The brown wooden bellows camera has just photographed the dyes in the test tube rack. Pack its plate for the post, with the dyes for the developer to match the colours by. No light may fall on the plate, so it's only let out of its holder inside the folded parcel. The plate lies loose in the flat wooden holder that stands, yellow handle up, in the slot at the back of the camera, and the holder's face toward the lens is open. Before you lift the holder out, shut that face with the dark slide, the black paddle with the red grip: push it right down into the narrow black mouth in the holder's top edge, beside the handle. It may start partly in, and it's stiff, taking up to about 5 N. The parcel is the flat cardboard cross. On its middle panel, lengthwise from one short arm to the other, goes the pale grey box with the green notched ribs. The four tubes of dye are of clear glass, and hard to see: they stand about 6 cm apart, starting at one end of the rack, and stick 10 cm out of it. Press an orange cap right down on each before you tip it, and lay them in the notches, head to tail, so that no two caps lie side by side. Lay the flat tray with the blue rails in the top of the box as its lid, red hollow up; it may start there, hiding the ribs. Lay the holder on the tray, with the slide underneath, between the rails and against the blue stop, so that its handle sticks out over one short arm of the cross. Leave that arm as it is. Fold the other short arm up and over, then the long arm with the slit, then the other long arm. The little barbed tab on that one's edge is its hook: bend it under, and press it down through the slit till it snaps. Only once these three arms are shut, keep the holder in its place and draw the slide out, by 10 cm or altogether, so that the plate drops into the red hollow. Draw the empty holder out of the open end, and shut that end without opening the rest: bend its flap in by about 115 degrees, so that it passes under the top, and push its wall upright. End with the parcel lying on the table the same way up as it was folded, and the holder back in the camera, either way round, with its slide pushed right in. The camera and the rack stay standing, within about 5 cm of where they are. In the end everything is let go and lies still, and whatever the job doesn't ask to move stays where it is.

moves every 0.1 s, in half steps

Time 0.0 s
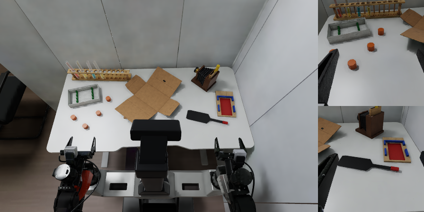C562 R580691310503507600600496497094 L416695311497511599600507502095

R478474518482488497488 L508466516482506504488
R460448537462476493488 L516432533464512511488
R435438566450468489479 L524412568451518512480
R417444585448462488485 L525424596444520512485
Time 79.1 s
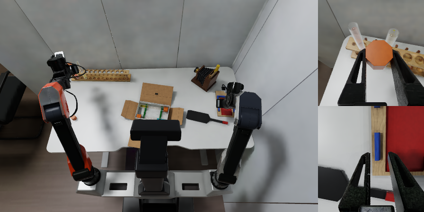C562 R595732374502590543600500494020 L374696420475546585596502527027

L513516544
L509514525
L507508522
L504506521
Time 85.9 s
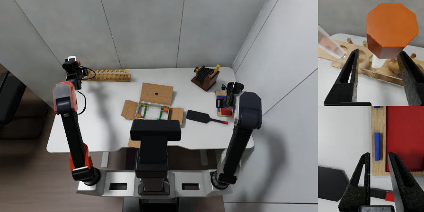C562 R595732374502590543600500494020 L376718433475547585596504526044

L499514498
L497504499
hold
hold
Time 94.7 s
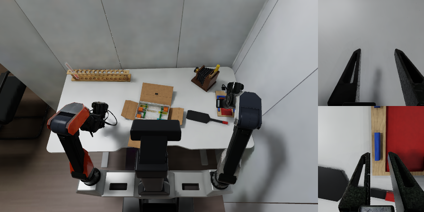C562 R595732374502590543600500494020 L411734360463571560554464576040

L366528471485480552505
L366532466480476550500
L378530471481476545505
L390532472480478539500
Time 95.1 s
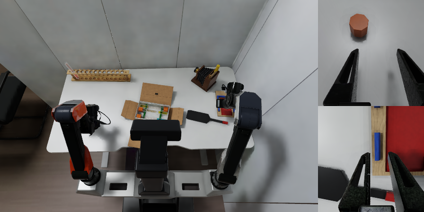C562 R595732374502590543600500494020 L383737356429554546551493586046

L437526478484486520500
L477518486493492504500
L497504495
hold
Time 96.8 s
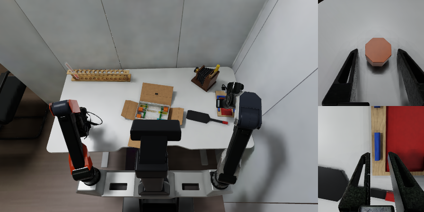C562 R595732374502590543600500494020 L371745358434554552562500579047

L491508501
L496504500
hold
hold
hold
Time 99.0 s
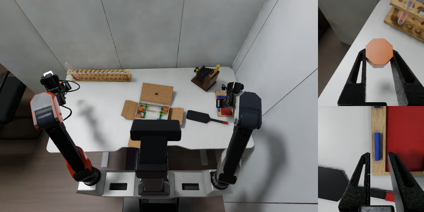C562 R595732374502590543600500494020 L359707396461555574588496548027

L460430598506526506490
L468442588508522505490
L476456579507518503490
L492486548502510503490
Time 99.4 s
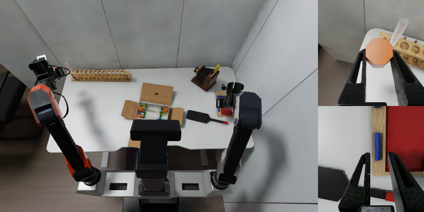C562 R595732374502590543600500494020 L355695412471550582594497534027

L503506524
L513516509
L516510507
L510506505
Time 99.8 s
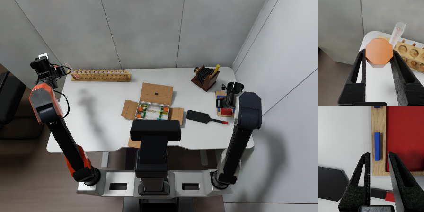C562 R595732374502590543600500494020 L356696414472550582594498533027

L505502504
hold
hold
L503502501
L503502501
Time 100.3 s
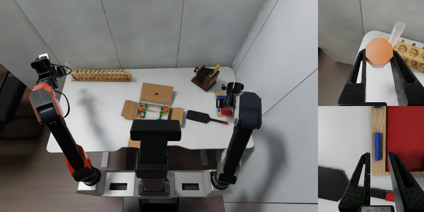C562 R595732374502590543600500494020 L356696414472550582594498534027

hold
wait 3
L507504522
L509506541
L514510553
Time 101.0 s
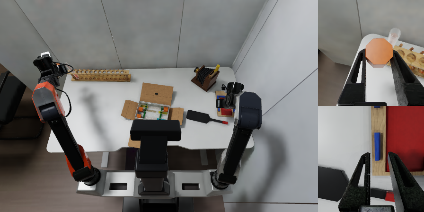C562 R595732374502590543600500494020 L357696419471550582594498534027

L512512545
L509514537
L504510521
L503508517
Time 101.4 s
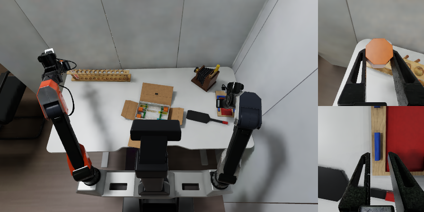C562 R595732374502590543600500494020 L359698425472550582594498534027

L503504517
L504502518
L504504518
L503506517
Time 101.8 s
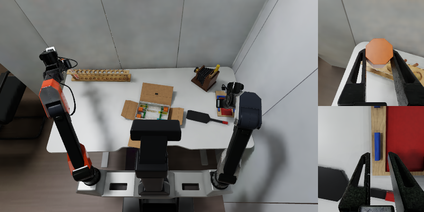C562 R595732374502590543600500494020 L359698428472550582594498534027

L502506515
L503506512
L500504507
L499504503
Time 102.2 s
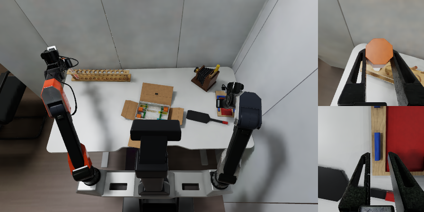C562 R595732374502590543600500494020 L360699430472550582594498534027

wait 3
L500502500
L500502500
L500510500
L501514502
L501514502
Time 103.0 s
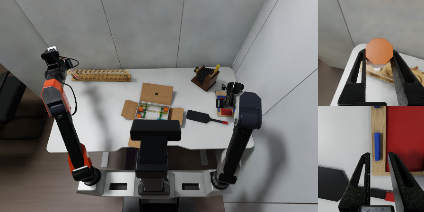C562 R595732374502590543600500494020 L360700430472550582594498534027

L501516502
L501516502
L502514499
L502516499
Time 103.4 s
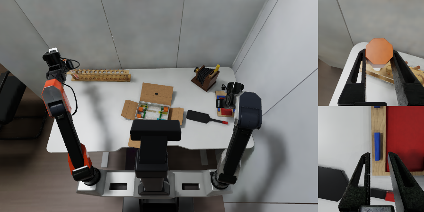C562 R595732374502590543600500494020 L360702430472550582594498534027

L500516500
L500514500
L502518499
L502524499
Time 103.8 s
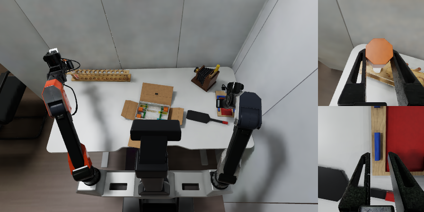C562 R595732374502590543600500494020 L360703431471548583594498534027

L502526499
L502528499
L502530499
L502526499
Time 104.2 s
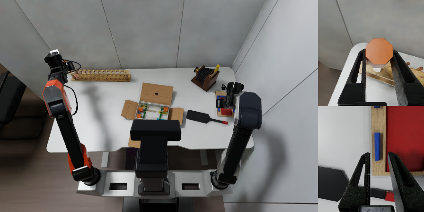C562 R595732374502590543600500494020 L360705431471548583594498534027

L502526499
L503530498
L502532496
L502538496493500497490
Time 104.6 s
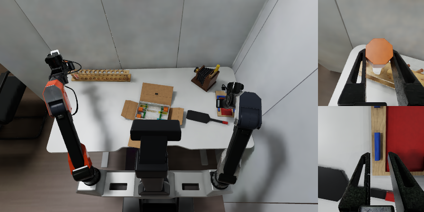C562 R595732374502590543600500494020 L360705432471546584594498534027

L503544493492500495490
L503546493492500495490
L503546493491500496490
L500500500500500500490
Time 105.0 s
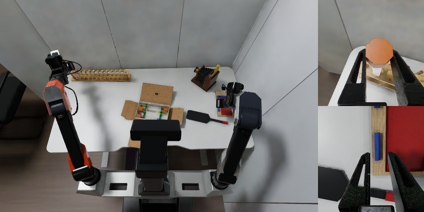C562 R595732374502590543600500494020 L359705432471545585594498534027

hold
L500506500
L500506500
L502506499497500499519
L501508497497500499519
L501508497499500498516
hold
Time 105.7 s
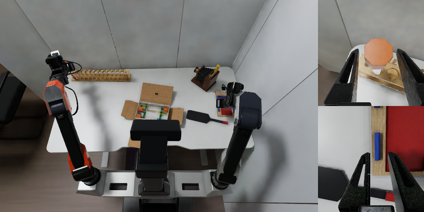C562 R595732374502590543600500494020 L359706432471546584594497534045

hold
hold
hold
L498514501511484507500
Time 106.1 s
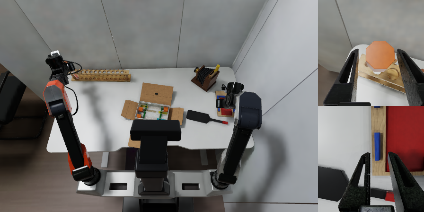C562 R595732374502590543600500494020 L359706432468543584593498537045

L498532501523468514500
L512554500526462515500
L517566501525462513500
L514568500525464513500
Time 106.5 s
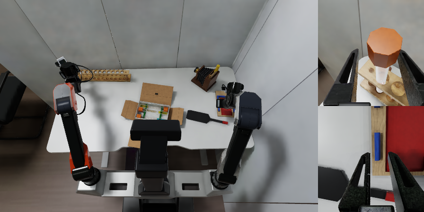C562 R595732374502590543600500494020 L358711432441521578579497561045

L510568501523464514500
L508552502511480507500
L510538505
L503512501
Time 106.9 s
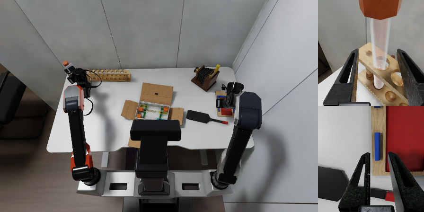C562 R595732374502590543600500494020 L359721432431514571571497570045

L498492501
L498494501
L498494501
L498496501
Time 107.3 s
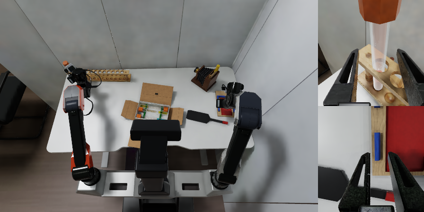C562 R595732374502590543600500494020 L359720432431513571571496570045

hold
hold
hold
hold
L499500498500500500460
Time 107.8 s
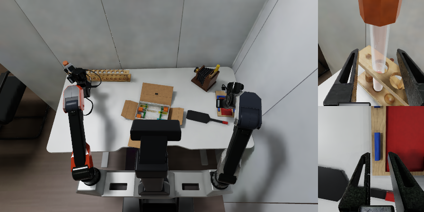C562 R595732374502590543600500494020 L359720432431513571571496570039

L500500500500500500460
L500500500500500500468
L500502500500500500484
L500502500500500500484
L500502500498500501484
L500474500
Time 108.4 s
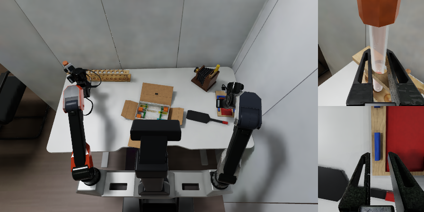C562 R595732374502590543600500494020 L359720432431513571571496570016

L500444500
L499408498
L497380499506500501490
L498374497507500500490
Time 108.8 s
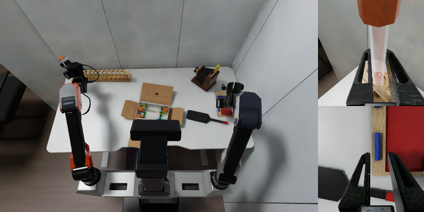C562 R595732374502590543600500494020 L359707431431515570571497570016

L498380497507500500490
L519402488498506504490
L538424478489512505490
L580464462474524507490
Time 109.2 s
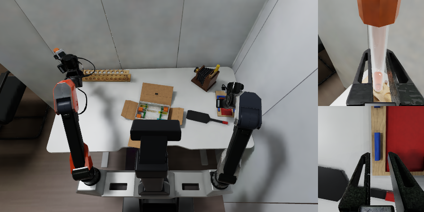C562 R595732374502590543600500494020 L362692428434518573574503567016

L616500451463534509490
L634518442459538509490
L633518440460538511490
L630514440462540514490
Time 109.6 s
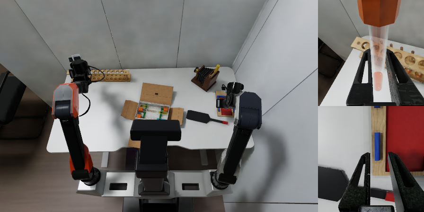C562 R595732374502590543600500494020 L386699417450537579587527542016

L631514441463542516490
L631518441463542516490
L633522440463544516490
L631522441464546518490
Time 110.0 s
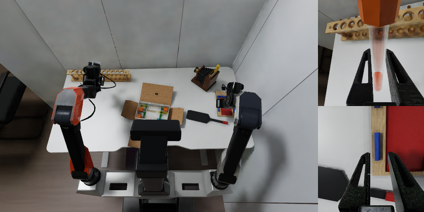C562 R595732374502590543600500494020 L407704407465552578589543511016

L631524441465546520490
L631526441467546519490
L633528440468548520490
L630530440467548523490
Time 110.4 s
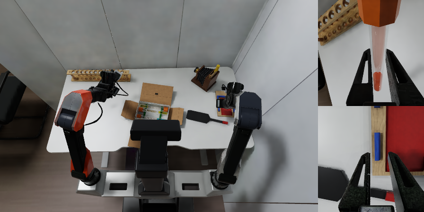C562 R595732374502590543600500494020 L433711393481569570577554466016

L630530440467550523490
L629530443470550524490
L631532441472550523490
L631538441470552524490
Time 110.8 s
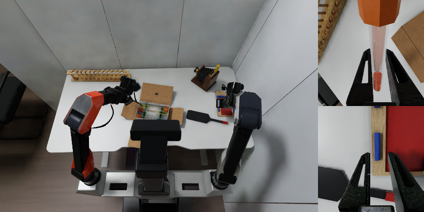C562 R595732374502590543600500494020 L457717381491581558550554433016

L630540440471552525490
L631540441471552525490
L632542439472552527490
L630544440472552527490
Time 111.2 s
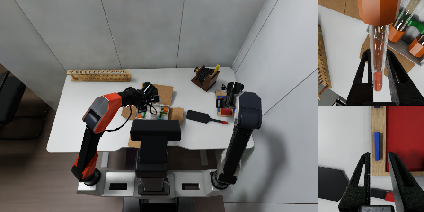C562 R595732374502590543600500494020 L480722370493589544513545412016

L629548438472554527490
L598554453479540520490
L569562466487526513490
L530546481492512510490
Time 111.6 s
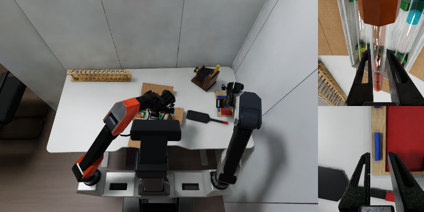C562 R595732374502590543600500494020 L496730362491593536487534407016

L511524491496506505490
L505506497
L503498498
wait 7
L493502507
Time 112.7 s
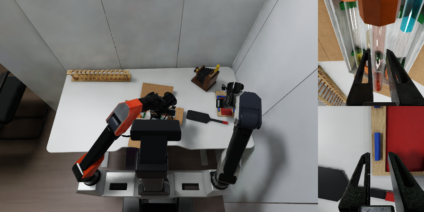C562 R595732374502590543600500494020 L497732361491593535484533407016

L484506512500498504490
L485508510
L490510506
L495516503
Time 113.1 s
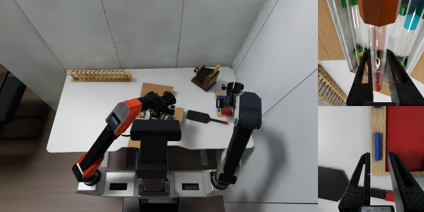C562 R595732374502590543600500494020 L496733362490593535485534407016

L495522503
L494522501
L492522503
L492520503
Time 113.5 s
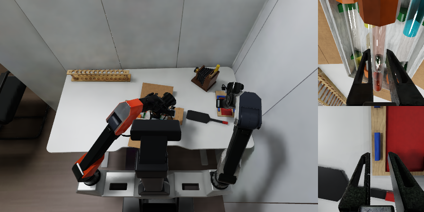C562 R595732374502590543600500494020 L497736362491593535485534407016

L493520504
L494520501
L496514500
L496510500
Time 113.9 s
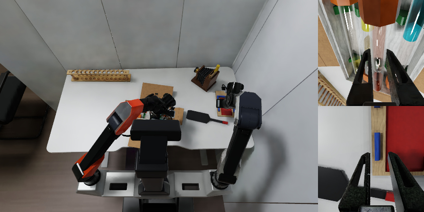C562 R595732374502590543600500494020 L496738363490593535485534407016

L497506502
L496504500
L496504500
L497504502
hold
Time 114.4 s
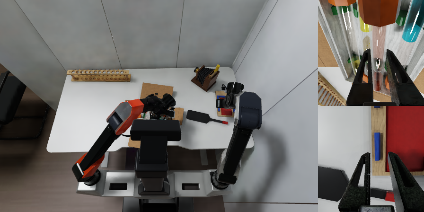C562 R595732374502590543600500494020 L496738362490593535485533407016

hold
hold
hold
hold
R501530513 L500500500500500500514
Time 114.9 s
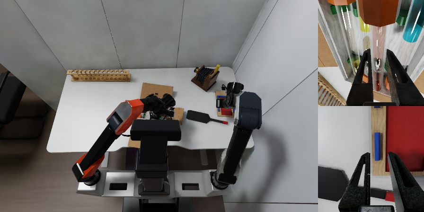C562 R596732375502590543600500494020 L496739363489593535485533407017

R502560525 L500500500500500500507
R500572523 L500458496
R497564518 L500418493
R497534511 L484404493486496478508
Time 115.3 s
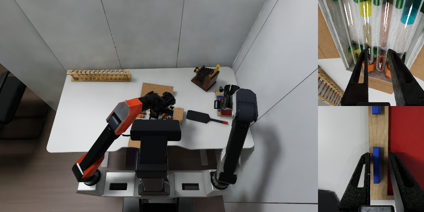C562 R596744379502591542600500494020 L495732361490594531485529406025

R498512504 L467408492471490457508
R496504500 L432434500464484450516
R497502502 L417456507465482444512
R497502502 L413470505471484438518
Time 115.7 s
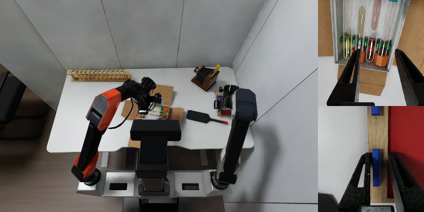C562 R596744379503591542600500494020 L485721360525597506498507400044

L414472502477484434513
L413472500485482431518
L413472500492482432512
L413476500501484431517
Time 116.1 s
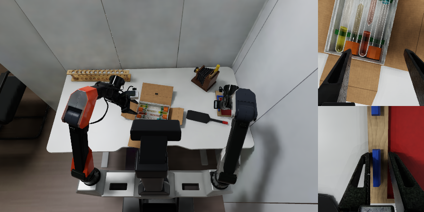C562 R596744379503591542600499494020 L471717360569572500506495400066

L415480499507482432512
L418484497512482436516
L422486497517484440511
L451496498508490467506
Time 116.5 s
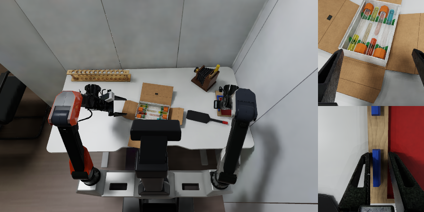C562 R596744379503590542600499494020 L457713359592536513514500401083

L478504499500494493500
hold
hold
hold
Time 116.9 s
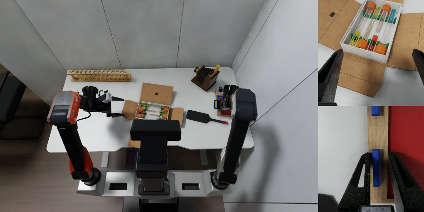C562 R596744379503590542600499494020 L456713360593535514516500401084

hold
R499502498501500502480
R499502498501500502480
R499500498500500500484
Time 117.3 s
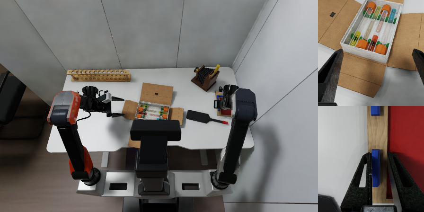C562 R596744380503590543600499494017 L456713360593534514516500401084

R499500498500500500484
R500500500501500502484
hold
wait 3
R499498498500500500514
